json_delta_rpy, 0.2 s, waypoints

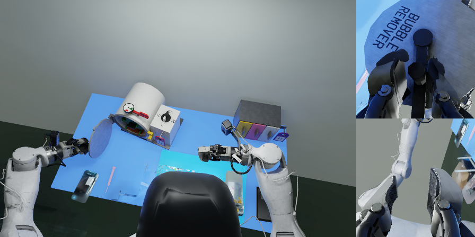R 407 -71 299, 9 99 -11, 8 -12 -99, 35. L 482 438 138, 58 -65 -49, 46 -24 86, 19. Camera 64 4 1167, 48 2 -87, 5 -100 1

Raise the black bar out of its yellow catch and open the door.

{"right": {"position": {"x": 0.2, "y": -0.1, "z": -0.1}, "rotation": {"roll": 0.0, "pitch": 0.0, "yaw": -0.1}, "grip": 0.28}, "left": {"position": {"x": 13.6, "y": 16.8, "z": 0.3}, "rotation": {"roll": 1.0, "pitch": -0.1, "yaw": -2.0}, "grip": 0.11}}
